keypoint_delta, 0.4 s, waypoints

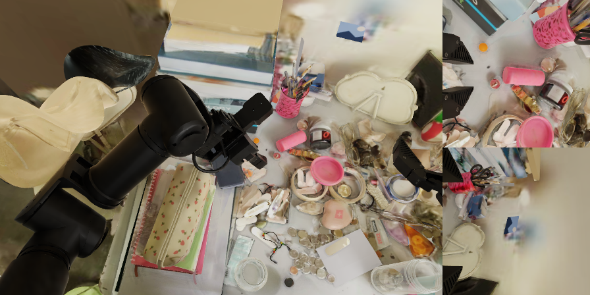R 392 502 290, -15 27 95, 99 2 15, 108. L 93 692 335, 41 88 24, 52 0 -86, 33. Camera 744, 0 89 46, 100 0 0

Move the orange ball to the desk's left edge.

L498502504499498509501498500
